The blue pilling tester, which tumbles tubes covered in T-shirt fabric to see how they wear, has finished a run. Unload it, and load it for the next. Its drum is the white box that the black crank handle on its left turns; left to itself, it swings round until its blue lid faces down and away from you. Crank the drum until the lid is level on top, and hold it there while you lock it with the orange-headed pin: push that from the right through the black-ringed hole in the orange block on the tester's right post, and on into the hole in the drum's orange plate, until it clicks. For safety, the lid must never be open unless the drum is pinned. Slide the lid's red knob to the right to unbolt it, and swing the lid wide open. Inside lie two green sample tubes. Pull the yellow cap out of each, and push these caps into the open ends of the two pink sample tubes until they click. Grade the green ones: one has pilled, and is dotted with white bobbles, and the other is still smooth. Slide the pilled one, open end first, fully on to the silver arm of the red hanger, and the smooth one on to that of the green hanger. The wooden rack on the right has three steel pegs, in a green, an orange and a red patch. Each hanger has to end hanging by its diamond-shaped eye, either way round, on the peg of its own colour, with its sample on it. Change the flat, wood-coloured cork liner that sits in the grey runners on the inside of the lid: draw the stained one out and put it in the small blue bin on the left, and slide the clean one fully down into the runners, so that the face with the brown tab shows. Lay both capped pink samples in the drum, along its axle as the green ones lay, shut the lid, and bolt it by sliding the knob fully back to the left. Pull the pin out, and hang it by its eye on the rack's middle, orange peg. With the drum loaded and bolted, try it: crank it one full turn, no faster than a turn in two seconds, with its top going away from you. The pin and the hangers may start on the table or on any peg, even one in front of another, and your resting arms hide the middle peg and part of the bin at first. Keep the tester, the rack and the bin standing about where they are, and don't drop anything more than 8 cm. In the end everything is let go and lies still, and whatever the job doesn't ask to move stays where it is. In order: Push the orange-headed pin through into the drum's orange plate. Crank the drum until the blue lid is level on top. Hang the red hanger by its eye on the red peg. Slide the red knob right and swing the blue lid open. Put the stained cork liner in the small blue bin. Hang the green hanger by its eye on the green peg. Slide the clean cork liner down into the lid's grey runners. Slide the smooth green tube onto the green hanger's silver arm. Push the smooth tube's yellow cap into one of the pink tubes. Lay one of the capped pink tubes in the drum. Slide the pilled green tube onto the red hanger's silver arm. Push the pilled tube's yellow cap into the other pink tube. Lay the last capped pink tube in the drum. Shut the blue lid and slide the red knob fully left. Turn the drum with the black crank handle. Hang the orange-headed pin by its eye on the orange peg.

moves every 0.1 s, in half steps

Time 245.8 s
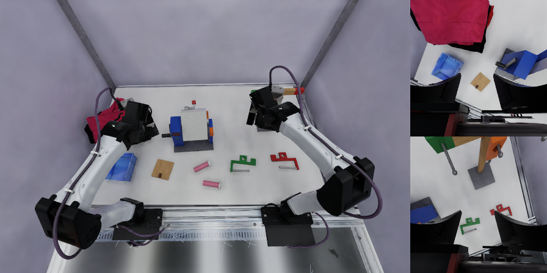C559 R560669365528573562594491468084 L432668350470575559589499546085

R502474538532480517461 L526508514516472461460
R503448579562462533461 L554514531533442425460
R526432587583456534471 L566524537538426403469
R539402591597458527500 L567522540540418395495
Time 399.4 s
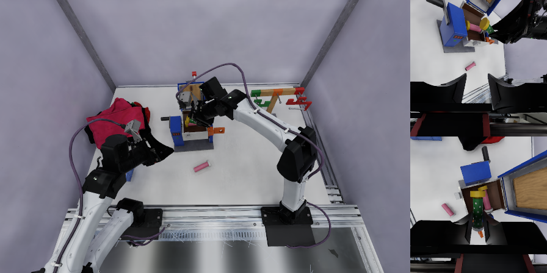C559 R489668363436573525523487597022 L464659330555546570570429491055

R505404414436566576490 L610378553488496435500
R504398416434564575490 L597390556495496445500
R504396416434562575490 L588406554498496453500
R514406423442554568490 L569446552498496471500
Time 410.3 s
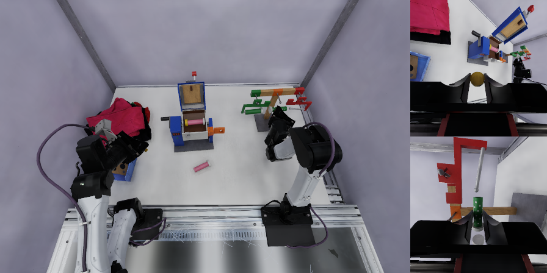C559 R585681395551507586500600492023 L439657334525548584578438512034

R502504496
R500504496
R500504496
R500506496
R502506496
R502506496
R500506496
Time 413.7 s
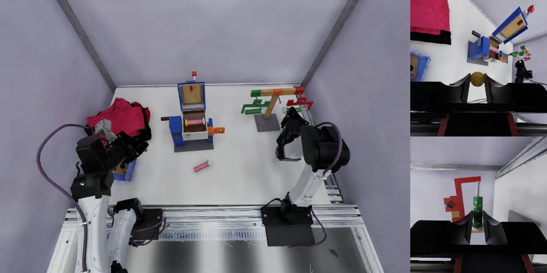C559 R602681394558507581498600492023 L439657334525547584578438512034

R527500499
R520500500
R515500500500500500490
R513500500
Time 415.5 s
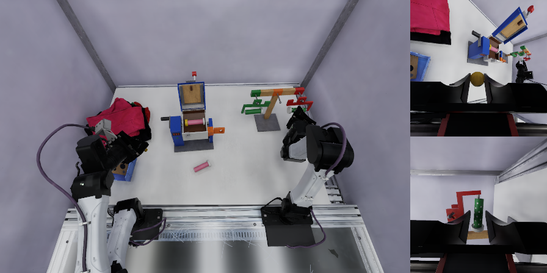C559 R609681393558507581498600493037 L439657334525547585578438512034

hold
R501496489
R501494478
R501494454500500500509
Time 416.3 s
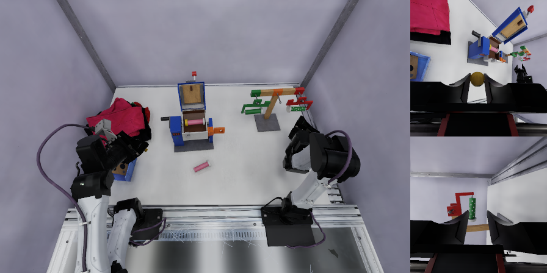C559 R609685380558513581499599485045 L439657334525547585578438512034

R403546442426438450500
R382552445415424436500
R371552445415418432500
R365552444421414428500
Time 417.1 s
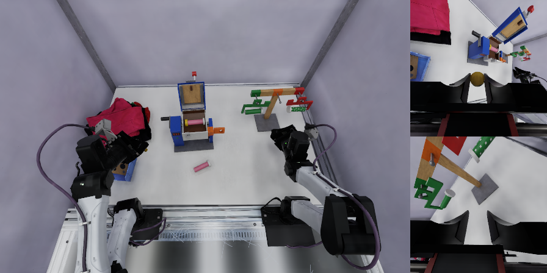C559 R577688365511541591573559465045 L439657334525547585578438512034

R379506453461404427500
R382506450467402428500
R382506450473398430500
R383504448478396433500
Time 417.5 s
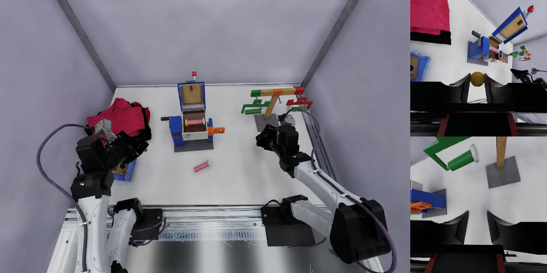C559 R559689358485555582596527499045 L439657334525547585578438512034

R383506448482394434500
R381506447486392439500
R381504447491390443500
R382502445496388447500
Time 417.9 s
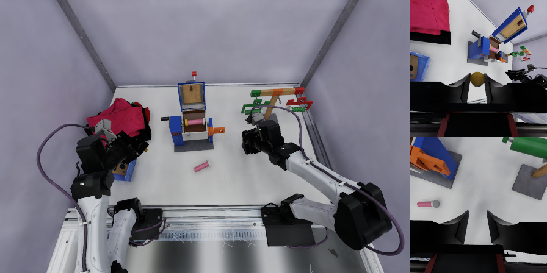C559 R541691351465568564588501547045 L439657334525547585578438512034

R382500445498384451500
R381498443500382456500
R382496441501380461500
R383498439503378466500
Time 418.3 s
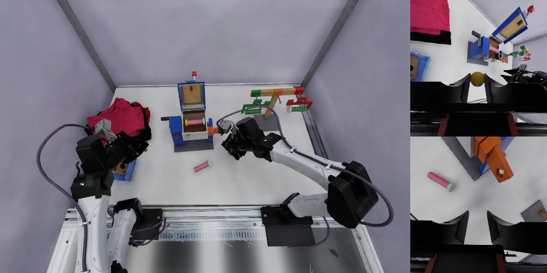C559 R524692345452578540549486586045 L439657334525547585578438512034

R384498436503376470500
R383498435503376475500
R383496433503378479500
R382498441501392487500
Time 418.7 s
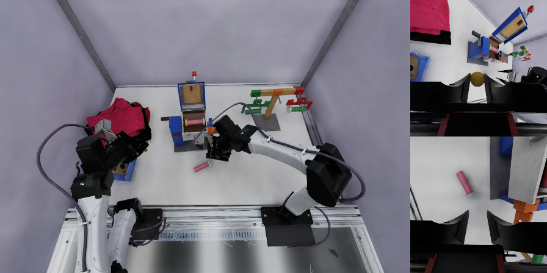C559 R506693339448585513493481598045 L439657334525547585578438512034

R384500446501404494500
R418524458497432497500
R449546463496456498500
R479538468496476500500
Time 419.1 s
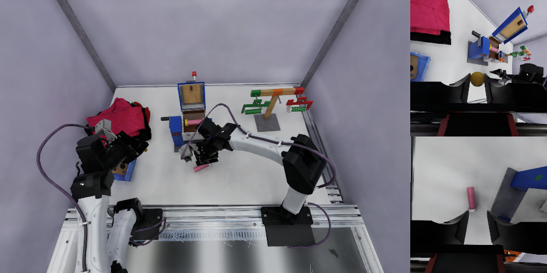C559 R495697336450587498463481591045 L439657334525547585578438512034

R488518474495484502500
R487504476496488505500
R486500478494490504500
R486500478494492504500
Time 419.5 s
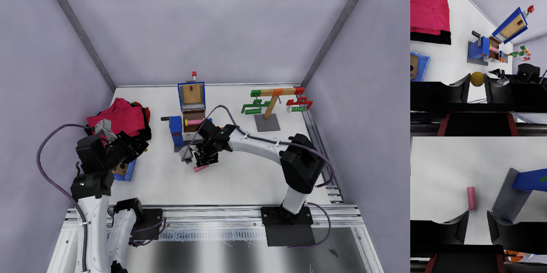C559 R495699336450587498461480590045 L439657334525547585578438512034

R487502476494492504500
R489502477494492504500
R492502483495494502500
R499502493
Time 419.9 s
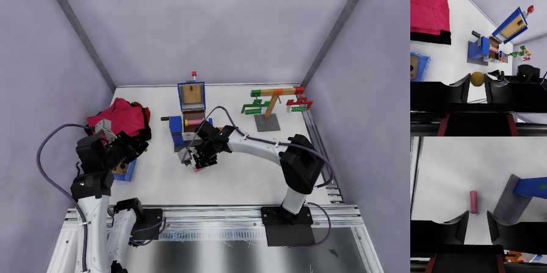C559 R493699333448586494458481589045 L439657334525547585578438512034

R503504497
R503502499
R504502500
R504502502
R504502502
R504502502
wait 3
R495520502502500501500
R485538504505498504500
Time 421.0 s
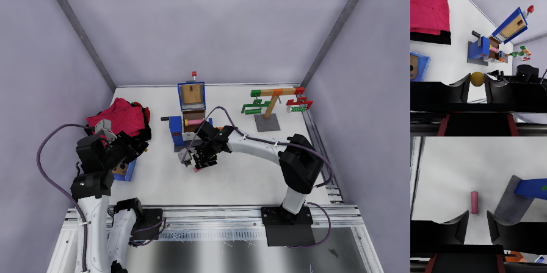C559 R493700332449586493458482589045 L439657334525547585578438512034

R485538504505498504500
R484540506505498504500
R481530507506498505500
R480526506507498508500
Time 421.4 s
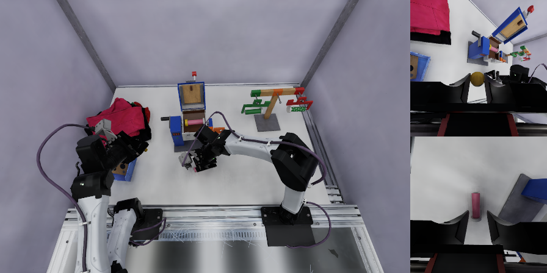C559 R492707332450586492457483589045 L439657334525547585578438512034

R483520503506498505500
R488516503505500504500
R488512503
R492514503504500502500
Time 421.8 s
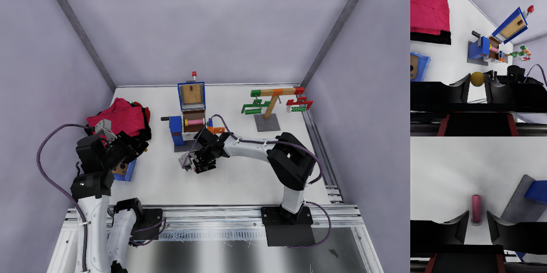C559 R492710332449586492457482589045 L439657334525547585578438512034

R496518500
R496518500
R496516500
R493510501504500502500
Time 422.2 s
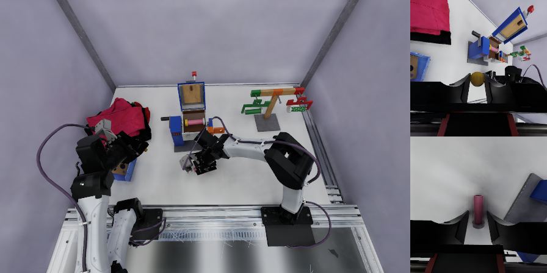C559 R493713331450586491457484589045 L439657334525547585578438512034

R492506503
R491502505
R491500505
R491498505
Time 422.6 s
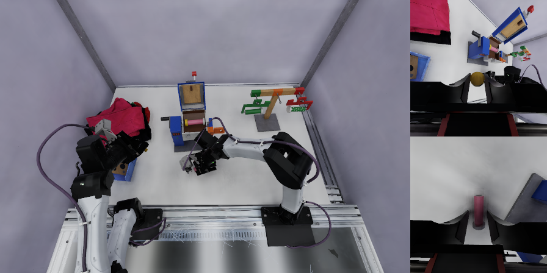C559 R492713331450586491457484589045 L439657334525547585578438512034

R491498505
R494498504
R497500503
hold
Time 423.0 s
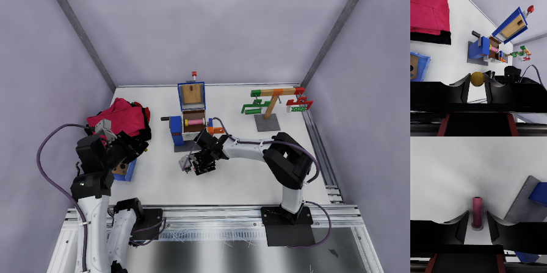C559 R491713332449586492456482588045 L439657334525547585578438512034

hold
hold
hold
hold
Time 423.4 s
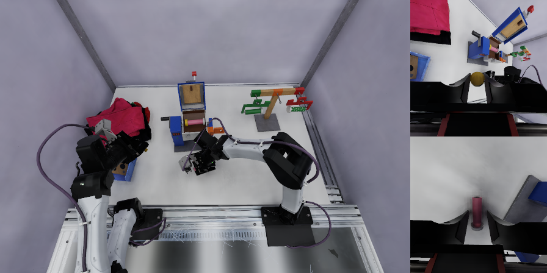C559 R491713332449586493457481588045 L439657334525547585578438512034

R501500498498500499460
R501500498498500499460
R500500500498500499467
R500500500498500499479
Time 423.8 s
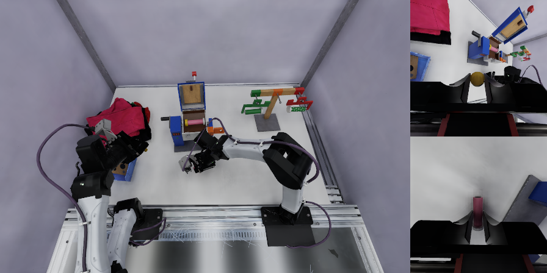C559 R491713332449586493457481588023 L439657334525547585578438512034

R500498500498500499479
R500498500500500500479
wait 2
R510474493495500496490
R517448486493500490490
R519418487488514492490
R511390494486526498490
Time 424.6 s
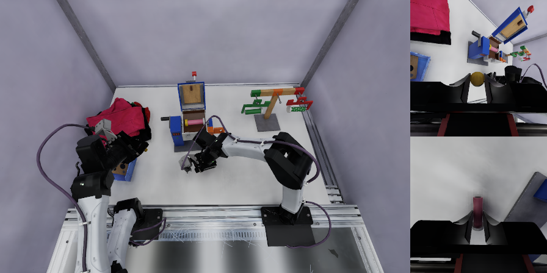C559 R494711330454588490457488590023 L439657334525547585578438512034

R510362502476562504490
R509346509468590507490
R515342511461606508490
R521344516458612509490
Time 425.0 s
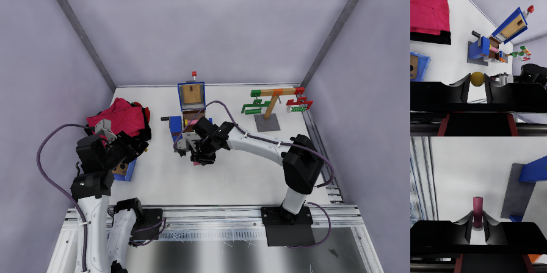C559 R493692330449586495491501600023 L439657334525547585578438512034

R524348520456614510490
R525350518454612514490
R525350518453610516490 L549476538499500469490
R525348518453610520490 L597452576498498437490
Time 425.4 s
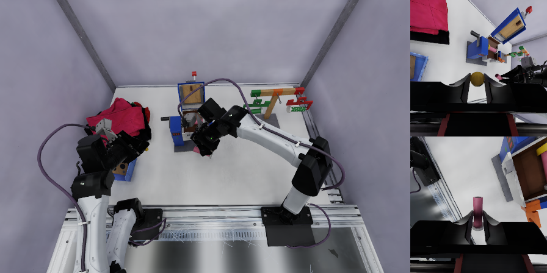C559 R494673333445584504540522589023 L442656335529546584575434511034

R521342525462598524490 L637448599490502422490
R519338531473586529490 L642454607480500420490
R515376525485560524490 L635458604473500426490
R516418514494538517490 L634454597470502431490
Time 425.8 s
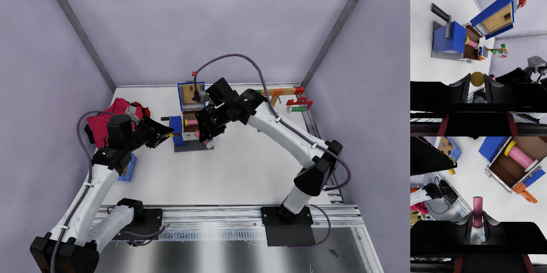C559 R494655337440579514566539564023 L465656349550546573550415520034

R515456505498520508490 L626460580471504443490
R512470503502512505490 L617464561474508451490
R510470507506508507490 L589468521486506467490
R509468509507508508490 L567476489494504480490
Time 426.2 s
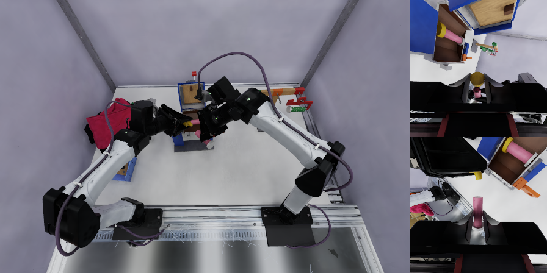C559 R495654337441580514569541559023 L482654357562545565533411530034

R507470508508506506490 L536480479501502489490
R506472507508504506490 L514482489503498493490
R501482507506502505490 L496490500502494496490
R497492507 L493496501501494498490
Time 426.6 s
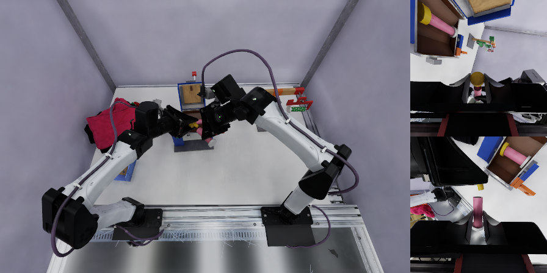C559 R497650337440578518570541559023 L487652355565542563531409529034

R495498506 L493500501
R495498506 L493500501
R494500504 L494500499
R497500503 L496504498
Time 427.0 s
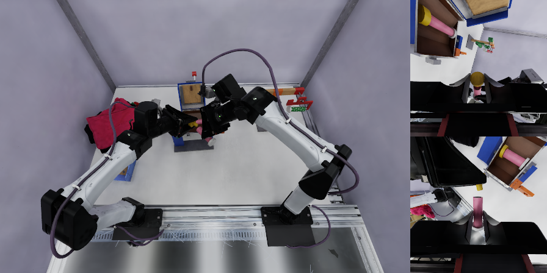C559 R496650338439577519570541559023 L486650355564541565530409529034

L498508499
L498510499
L499512497
L500508500
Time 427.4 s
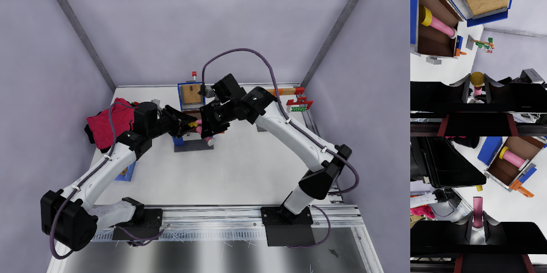C559 R496650338439577519570541559023 L486651355564541565529409529034

L500506500
hold
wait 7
L508498493494526495490
L516496485488552488490
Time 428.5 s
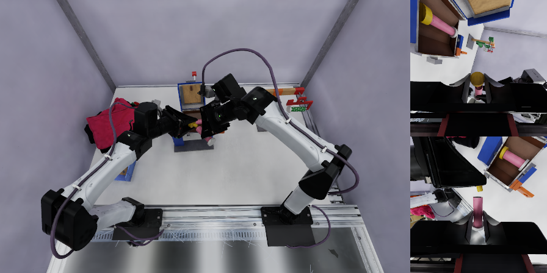C559 R496650338439577519570541559023 L486652355566542562530409530034

L515494487490550489490
L515482483495540491490
L517472473503528495490
L513470477504520495490
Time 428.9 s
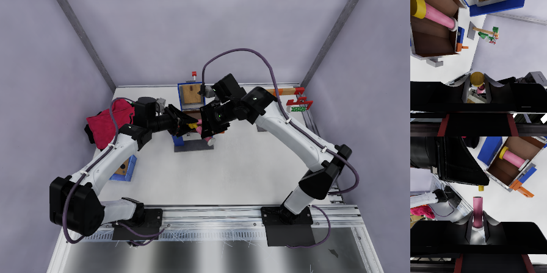C559 R496650338439577519570541559023 L487654355576543549531410531034

L507474485505512498490
L505478489505510498490
L503482493503506499490
L502486496
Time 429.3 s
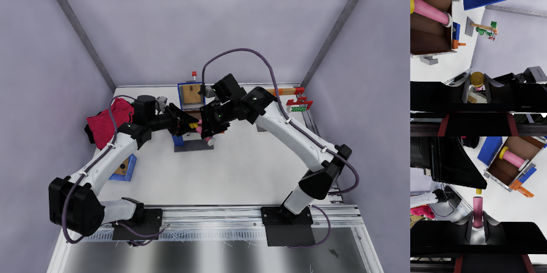C559 R496650338439577519570541559023 L488651354578541547531409528034

L499494497
hold
hold
hold
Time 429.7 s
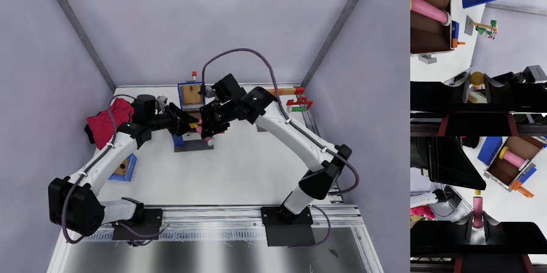C559 R496650338439577519570541559023 L488651353579541546531409528034

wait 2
L503498497503500499490
L507500494502502501490
L510500493
L514500489500504500490
L517500488500506500490
L517500488
L514500489
L512500492
L510500493
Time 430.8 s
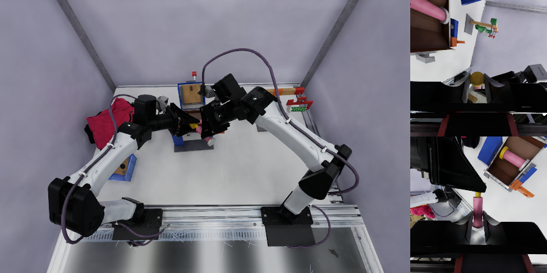C559 R496650338439577519569541559023 L489651353579541545531409527034

L510500493
L510500493
L507500494
L503500497
hold
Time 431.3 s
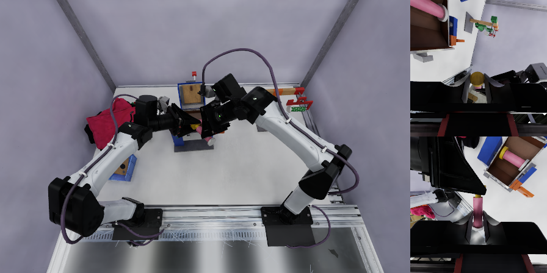C559 R496650338439577519570541559023 L490651352580541544532409527034

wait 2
R485486522510502507490 L513498477495506496490
R472472546522506515490 L525494454489512490490
R472472546522504515490 L525494456489512490490
R467466557525506518490 L533496438487518490490
R468466560526508516490 L535502428485522489490
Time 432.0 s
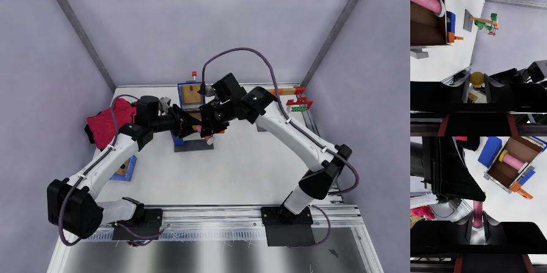C559 R496649339438576520569541559023 L491650350580541544532409528034

R468466560526508516490 L535502428485522489490
R468466560525508518490 L534502432485524489490
R465464565528508520490 L531498437488524488490
R464462567528508520490 L530496439488524488490
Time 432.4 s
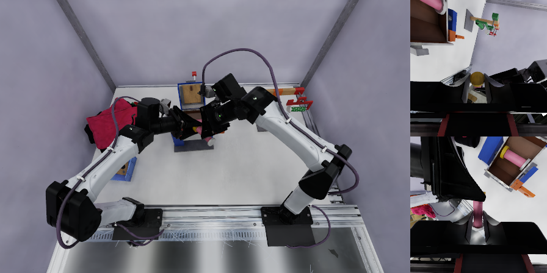C559 R496650338438577518569542559023 L492650349579542544532410529034

R464462567528508520490 L530496439488526488490
R471470553524506515490 L524498452490518489490
R478476543519506511490 L520500461493514492490
R481482535515504509490 L519500469494510493490
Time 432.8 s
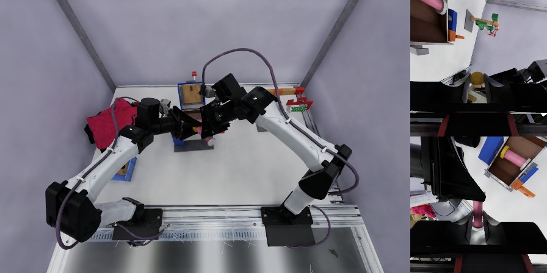C559 R496649338438577518569542559023 L492650349579542545531410529034

R487486529512504508490 L516502474494508493490
R489488524509504504490 L514502480496506494490
R490490522509504504490 L514500480496506494490
R492492518507502503490 L509502485498504495490
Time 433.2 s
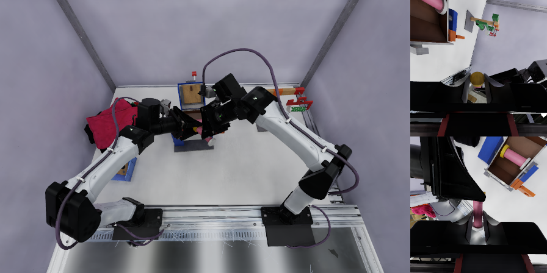C559 R496650337439577518569542559023 L492651349579542545531410529034

R493494515507502503490 L507502490498502495490
R496496509505502503490 L503502495498500495490
R497498505504502500490 L500502500500498496490
R498498504503500499490 L500502500500496496490
R498498504
R498498504
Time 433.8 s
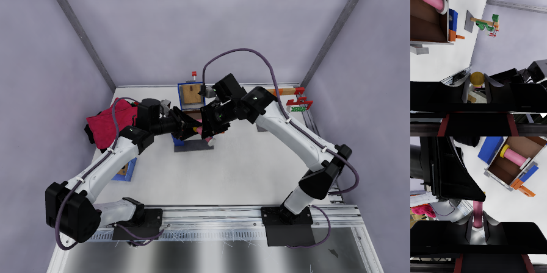C559 R496650337439577518569542559023 L492651349579542546531410530034

R498498504
R498498504
R498498504
R500498504
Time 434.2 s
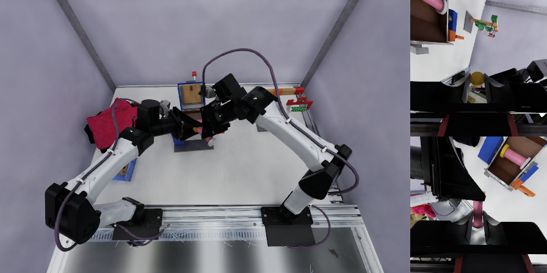C559 R496650337439577518569542559023 L492651349579541547529409530034

R500498504
R498498504
R498498504
R498498504
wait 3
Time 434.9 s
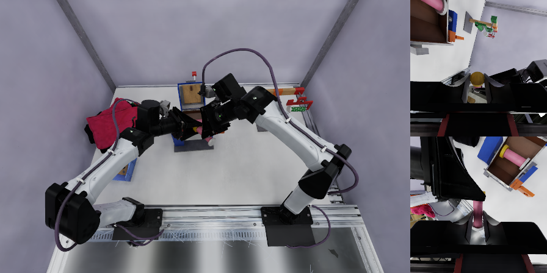C559 R496650338439577518569541559023 L492651349578540547529409530034

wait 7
L500500500500500500522
L500500500500500500522
L500500500500500500521
L497500503
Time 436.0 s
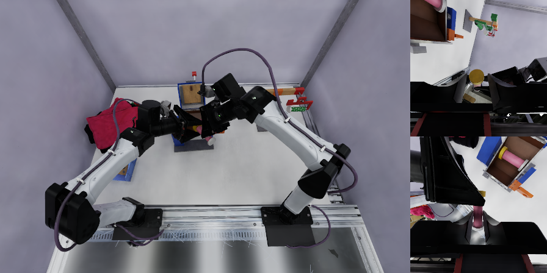C559 R496650339439577519570541559023 L493651348579540546529409530054

R486514525520460500490 L468496483497500503500
R472530551542420500490 L441492460495504506500
R459548578552400502490 L421490448505504513500
R455560592554396503490 L406494450517502521500
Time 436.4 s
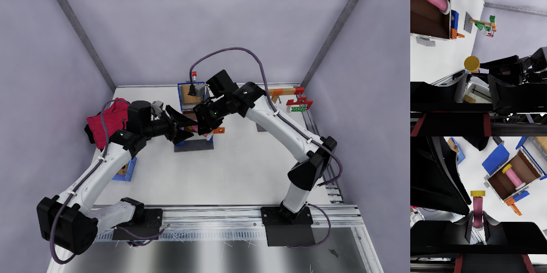C559 R492654346435575511548529583023 L485646345578540549530408527054

R461564599554404507490 L405530447536504541500
R462556592553406514490 L399568451550500563500
R463546580545418517490 L390604456553496580500
R465540576538430518490 L386614461556492588500
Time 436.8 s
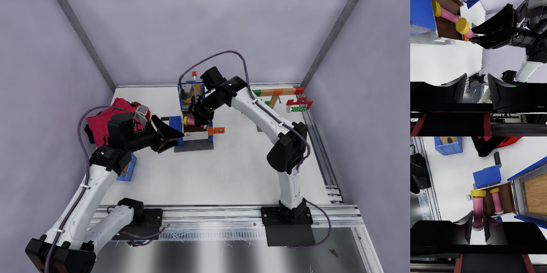C559 R486666364431572502511507599023 L472650335569541559549413502054

R476546548525452514490 L394600462551490581500
R489556519511468510490 L401590461545490574500
R500542491502480505490 L429566478528490555500
R500522485497486505490 L452550495512492536500
